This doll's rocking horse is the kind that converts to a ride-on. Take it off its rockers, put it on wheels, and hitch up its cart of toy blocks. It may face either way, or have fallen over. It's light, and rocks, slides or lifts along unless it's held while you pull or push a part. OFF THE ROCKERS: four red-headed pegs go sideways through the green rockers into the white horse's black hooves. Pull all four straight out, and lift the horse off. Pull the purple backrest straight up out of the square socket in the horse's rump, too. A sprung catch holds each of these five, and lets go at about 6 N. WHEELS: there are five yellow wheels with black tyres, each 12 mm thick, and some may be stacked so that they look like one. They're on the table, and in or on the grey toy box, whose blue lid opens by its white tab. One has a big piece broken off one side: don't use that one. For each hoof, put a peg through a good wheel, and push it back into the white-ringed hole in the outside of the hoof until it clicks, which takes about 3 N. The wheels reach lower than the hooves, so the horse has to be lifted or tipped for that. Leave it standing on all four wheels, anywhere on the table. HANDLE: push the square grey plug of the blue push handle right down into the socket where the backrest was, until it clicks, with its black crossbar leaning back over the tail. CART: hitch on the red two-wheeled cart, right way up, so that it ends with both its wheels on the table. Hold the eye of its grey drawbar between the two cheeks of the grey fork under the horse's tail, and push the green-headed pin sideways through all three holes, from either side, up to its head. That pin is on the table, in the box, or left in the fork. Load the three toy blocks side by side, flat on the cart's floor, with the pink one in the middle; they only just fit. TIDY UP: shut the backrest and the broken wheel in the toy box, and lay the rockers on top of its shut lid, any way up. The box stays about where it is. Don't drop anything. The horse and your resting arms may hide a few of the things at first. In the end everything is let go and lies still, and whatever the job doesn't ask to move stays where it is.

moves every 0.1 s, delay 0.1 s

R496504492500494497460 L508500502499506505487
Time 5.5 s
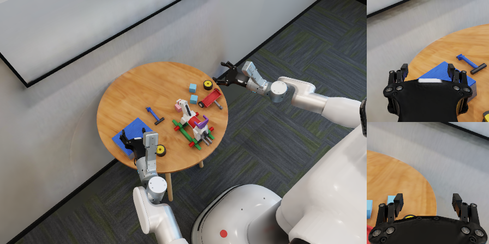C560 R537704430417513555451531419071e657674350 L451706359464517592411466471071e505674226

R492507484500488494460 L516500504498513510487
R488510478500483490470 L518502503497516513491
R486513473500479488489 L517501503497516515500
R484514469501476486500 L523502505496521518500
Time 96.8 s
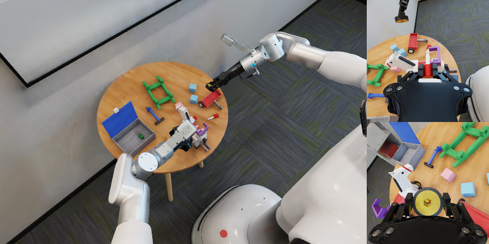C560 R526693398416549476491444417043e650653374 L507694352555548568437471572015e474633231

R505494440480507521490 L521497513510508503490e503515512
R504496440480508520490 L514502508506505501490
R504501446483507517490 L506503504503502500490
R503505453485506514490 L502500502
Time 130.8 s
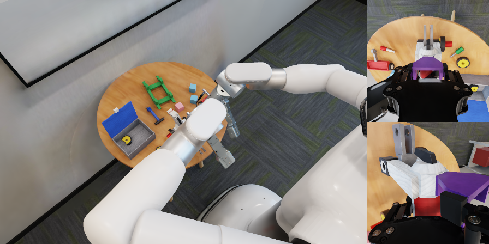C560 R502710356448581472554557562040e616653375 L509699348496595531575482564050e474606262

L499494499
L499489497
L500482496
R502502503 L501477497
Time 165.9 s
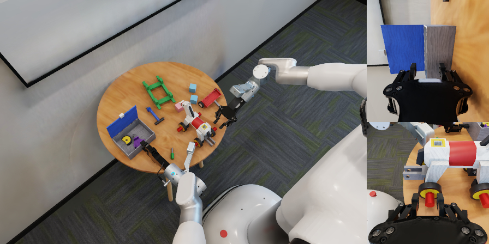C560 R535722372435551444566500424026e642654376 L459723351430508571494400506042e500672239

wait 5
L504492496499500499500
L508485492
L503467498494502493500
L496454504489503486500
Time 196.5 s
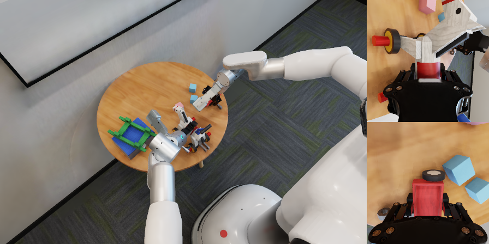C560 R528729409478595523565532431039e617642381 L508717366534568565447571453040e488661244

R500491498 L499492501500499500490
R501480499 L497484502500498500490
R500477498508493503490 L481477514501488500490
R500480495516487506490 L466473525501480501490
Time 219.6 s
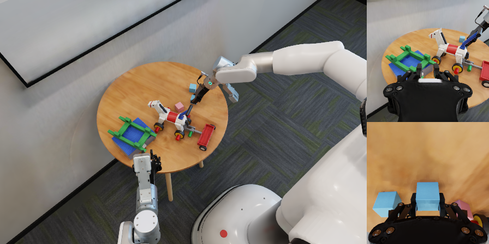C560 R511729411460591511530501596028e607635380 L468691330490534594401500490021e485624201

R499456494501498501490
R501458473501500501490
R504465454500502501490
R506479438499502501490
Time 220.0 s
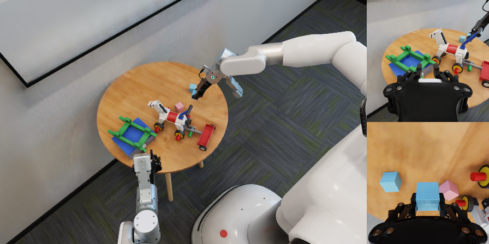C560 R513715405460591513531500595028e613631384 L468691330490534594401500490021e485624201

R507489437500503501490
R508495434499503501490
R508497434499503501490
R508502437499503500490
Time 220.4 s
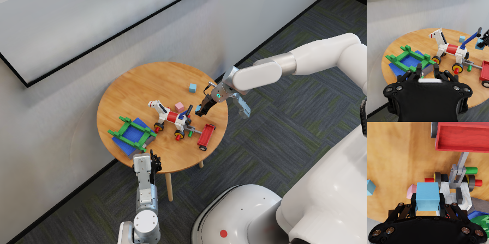C560 R516710380461591516537500593028e618634384 L468691330490534594401500490020e485624201

R508507438499502500490
R506516452
R505524465499500500490
R504522484
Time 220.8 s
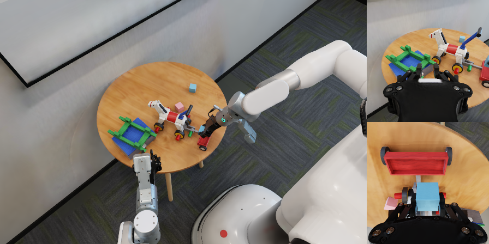C560 R518714360461590517541501591028e615638382 L468691330490534594401500490020e485624201

R503519493
R500510499
R500504499
hold
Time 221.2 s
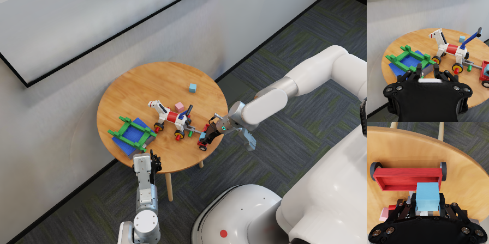C560 R519719357461591517541501591028e614642381 L468691330490534594401500490020e485624201

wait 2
R500503500
R501506500
R502505500
R501505500
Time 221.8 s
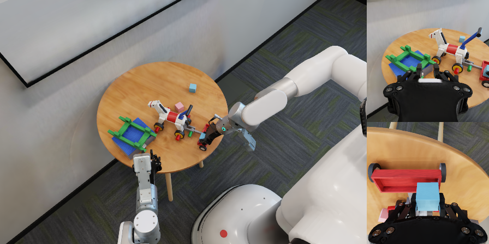C560 R519720357461590517541501591028e614642380 L468691330490534594401500490020e485624201

R500506501
R500508500
R500508498
R499507497e494498499
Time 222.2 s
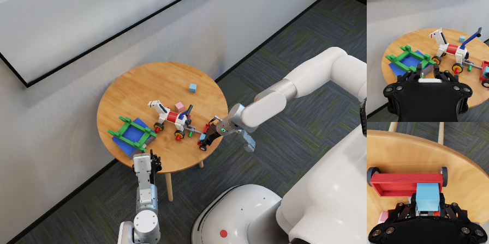C560 R519723357461590517541501591028e614643380 L468691330490534594401500490020e485624201

R499506497e494498499
R499503499
hold
hold
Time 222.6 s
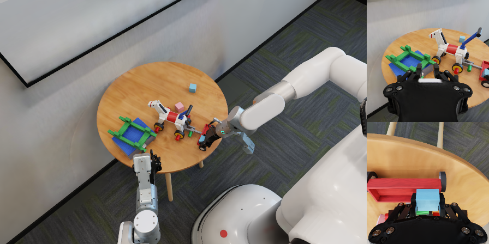C560 R519725356461590517541501591028e613643380 L468691330490534594401500490020e485624201

hold
hold
hold
hold
hold
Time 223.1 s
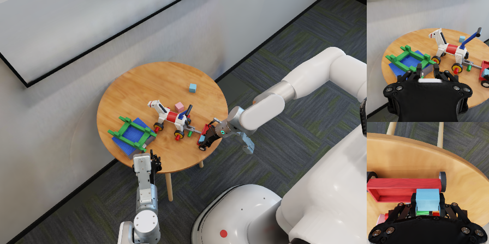C560 R518725356461590517541501591028e613643380 L468691330490534594401500490020e485624201

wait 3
R500500500500500499514
R500500500500500499514
R501500500500500499511
hold
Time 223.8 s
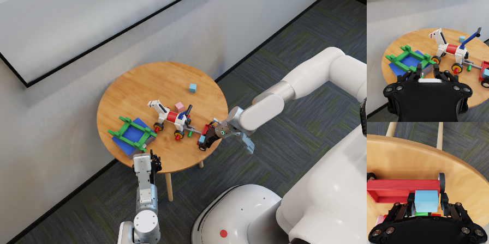C560 R519725356461591516541501591039e612643380 L468691330490534594401500490020e485624201

R500499502
R499499502
R499499502
R501488501
R502478500
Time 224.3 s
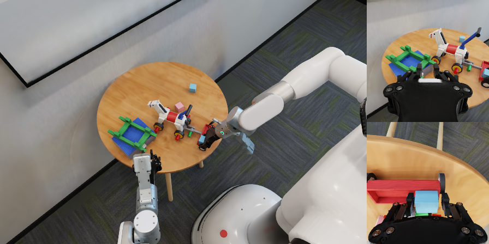C560 R519725356462591516541501591040e613642380 L468691330490534594401500490020e485624201

R502467510501501502511
R505463520501502503511
R506466540502504504507
R504470554502505504500
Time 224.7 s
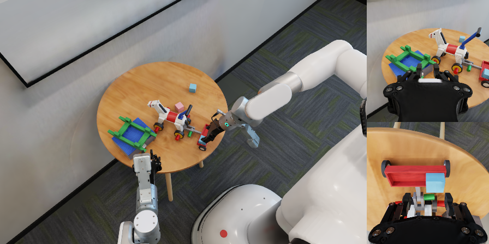C560 R521714360461590517542501591050e617637383 L468691330490534594401500490020e485624201

R493480562503506505500
R482487563504508506500
R475499559504509506500
R469505556504508506500
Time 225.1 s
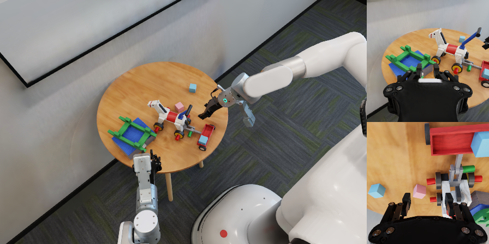C560 R518708384457587525550500587050e622633385 L468691330490534594401500490020e485624201

R464519539503507504500
R463530526502506503500
R468534509501504502500
R476531504501503502500
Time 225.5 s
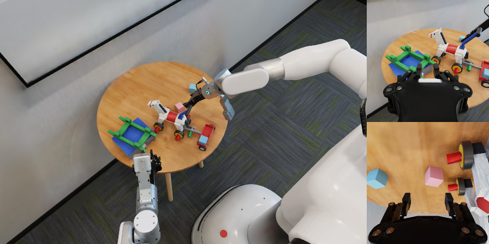C560 R504716399454583532557500582050e611637381 L468691330490534594401500490020e485624201

R483522500
R490515500
R495506500
R498502500
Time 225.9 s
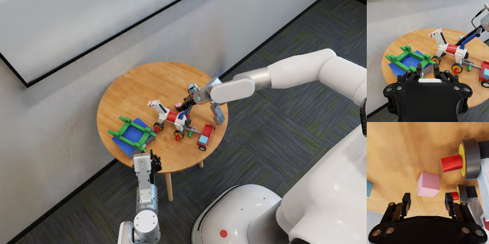C560 R498724399453582533559500581050e604641377 L468691330490534594401500490020e485624201

hold
hold
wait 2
R497505502
R495510504
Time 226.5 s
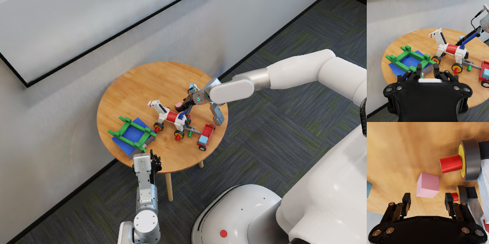C560 R497724400453582533559500581050e603642376 L468691330490534594401500490020e485624201

R494513504
R494513504
R495510504
R496508504
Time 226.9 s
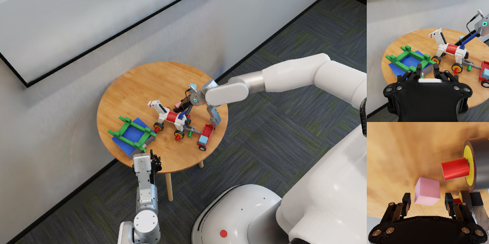C560 R494729401453582533559501581050e599643374 L468691330490534594401500490020e485624201

R498504502500501500460
R500502500500501500460
R501500500500500500461
R500500500500500500467
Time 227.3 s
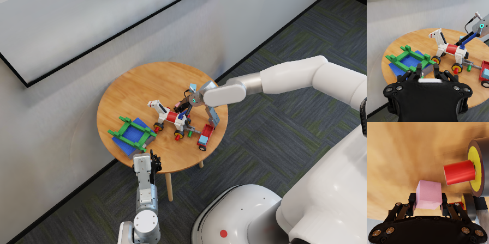C560 R494730402453582534559501581034e598644373 L468691330490534594401500490020e485624201

R500500500500500500467
R500500500500500500467
R501489500
R501479500
R512465501500491500490
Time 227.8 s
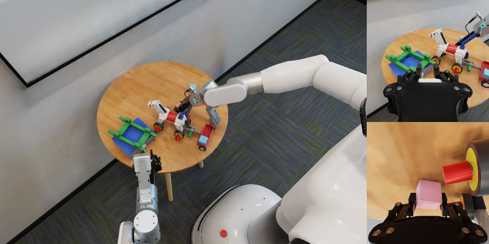C560 R494729401454582534559500581034e600642374 L468691330490534594401500490020e485624201

R524457502500482501490
R536455502501473501490
R541458497501467500490
R537471489501465500490
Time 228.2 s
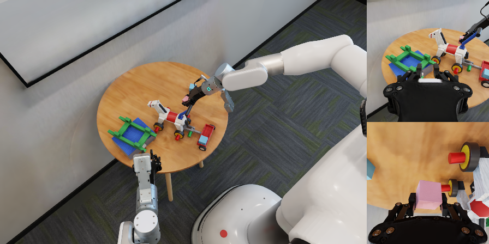C560 R504714399445582516530502595034e614632383 L468691330490534594401500490020e485624201

R531482483502464500490
R527491477501463500490
R524493476501464500490
R522496476501464500490
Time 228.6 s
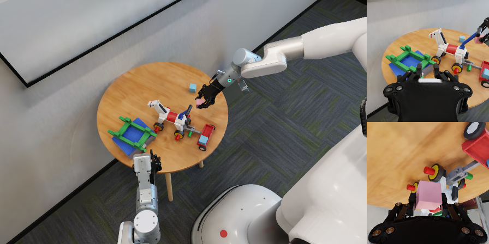C560 R516707388444582485475501597034e625621387 L468691330490534594401500490020e485624201

R520498474501464500490
R514504471501465500490
R508509466501465500490
R500515465501471500490
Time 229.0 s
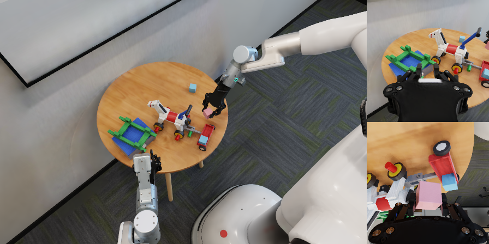C560 R524708375460582459428500570034e621617387 L468691330490534594401500490020e485624201

R495519466500476499490
R495516473500483499490
R495511482500490500490
R498505492500495500490
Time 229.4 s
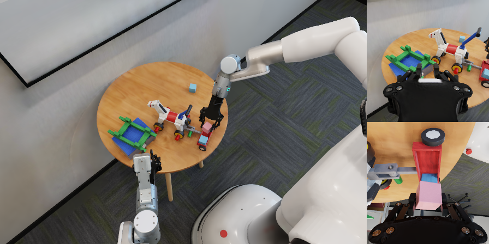C560 R522714363475582448410500544034e609620384 L468691330490534594401500490020e485624201

R500502498e495497498
hold
R499499502
R498498501
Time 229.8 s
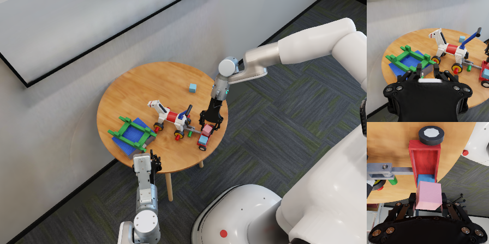C560 R523715362477582448409501541034e607620383 L468691330490534594401500490020e485624201

R498498501
R498499500
R499499500
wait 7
R500501500500496500490
R500502501500491500490
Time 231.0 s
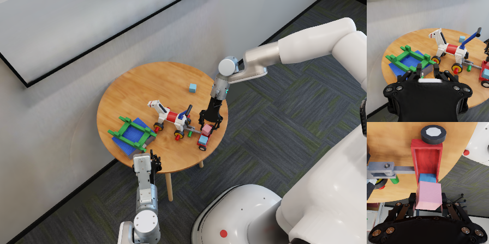C560 R522715362477582447409500541034e606620383 L468691330490534594401500490020e485624201

R500504501500486500490
R500505500500484500490
R499505500500489500490e477501488
R499504500500493500490e481498490
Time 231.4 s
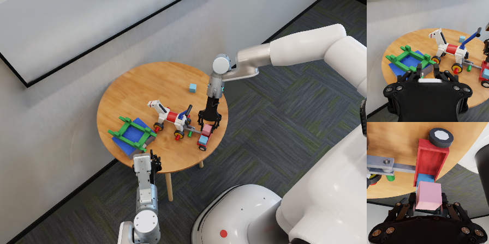C560 R522715362486581443403500523034e600623380 L468691330490534594401500490020e485624201

R501503504502496499490
R500501502
hold
hold
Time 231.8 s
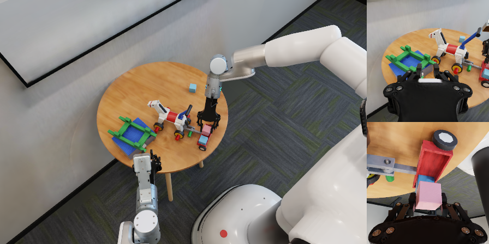C560 R522716362489582443402500518034e596622378 L468691330490534594401500490020e485624201

hold
R500503500
R500506500
R501506500
R502507499
R501508500500499500490
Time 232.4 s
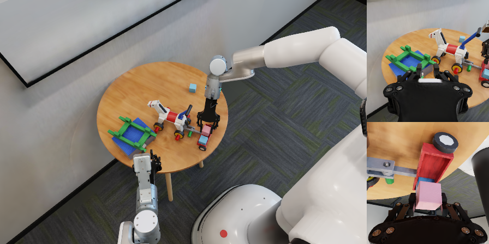C560 R522717362489582443402500519034e595623377 L468691330490534594401500490020e485624201

R501507500
R501507499
R501508499
R501508499
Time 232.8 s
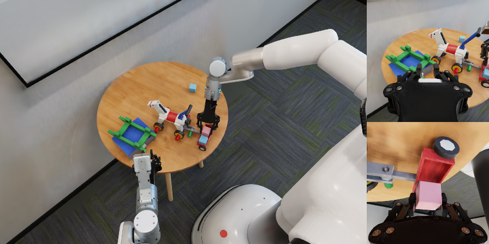C560 R522720362489582443402500518034e595625377 L468691330490534594401500490020e485624201

R501508500
R500508500
R500508499
R501508499
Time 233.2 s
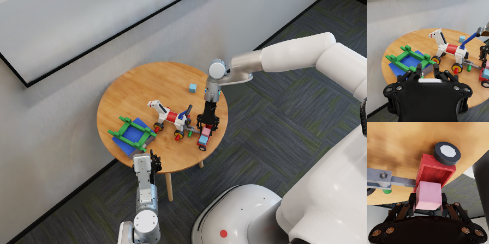C560 R522722362489582443402500518034e594627376 L468691330490534594401500490020e485624201

R501508500
R500505500
R500503499
hold
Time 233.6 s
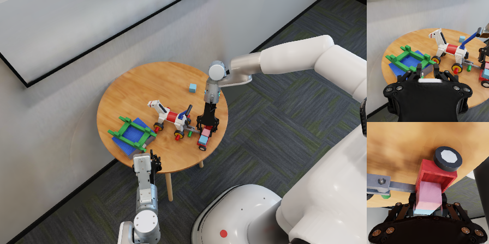C560 R522724362489582443402500518034e593628375 L468691330490534594401500490020e485624201

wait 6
R500500500500499500514
R500500500500499500513
R501500500500500500510
hold
